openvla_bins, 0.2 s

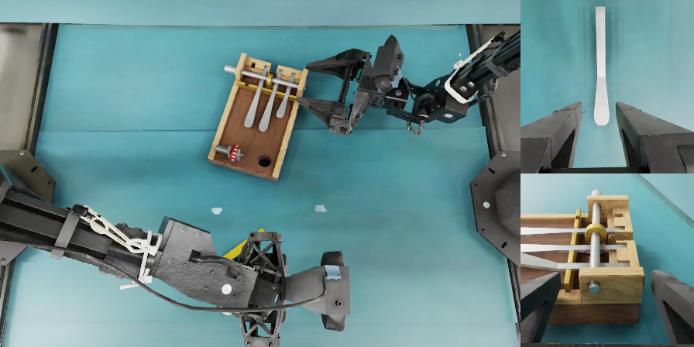R 87 -165 710, -94 -25 22, 31 -91 27, 60. L 22 179 613, 23 28 93, -3 96 -28, 23. Camera 685, 0 -28 -96

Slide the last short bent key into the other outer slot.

128 128 128 128 128 128 233 130 129 132 128 130 129 91
